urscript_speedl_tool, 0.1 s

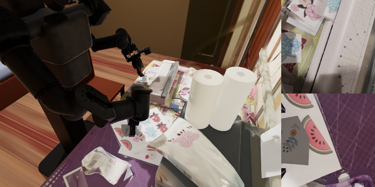R -58 743 577, -18 98 -2, -12 0 99, 89. L 16 699 1053, 46 89 -1, -3 0 -100, 107. Camera 754, 0 65 76, 100 1 0

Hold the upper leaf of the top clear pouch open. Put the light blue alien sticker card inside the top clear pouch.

speedl(in_tool([0.030, 0.033, -0.114, -0.04, -0.02, -0.03]), a=5) # right
rq_move(43) # right
speedl(in_tool([0.000, 0.000, 0.000, 0.00, 0.00, 0.00]), a=5) # left
rq_move(0) # left
